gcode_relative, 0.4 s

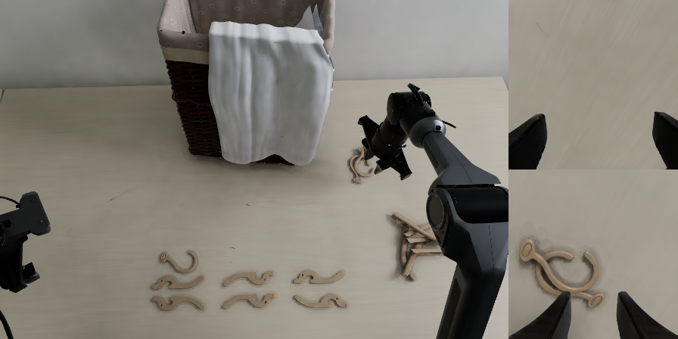R 448 -285 65, 0 0 -100, -89 -45 0, 33. L 205 427 124, 2 2 -100, -84 -54 -2, 79. Camera -2 3 855, 48 -1 -88, 0 -100 1

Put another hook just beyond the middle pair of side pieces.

T1 G91 G1 X1.0 Y-2.4 Z-43.7 A0.0 B0.7 C0.9 S20.6
T2 G91 G1 X0.0 Y0.0 Z0.0 A0.0 B0.0 C0.0 S80.2
